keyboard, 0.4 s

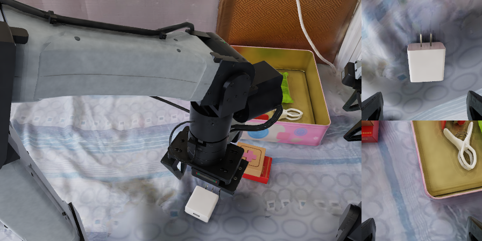R 338 443 406, -51 85 17, 32 0 95, 81. L 37 457 275, -2 100 -1, 88 1 -47, 77. Camera 548, 0 74 67, 100 0 0

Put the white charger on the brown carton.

L> d2 f26 q1 x1
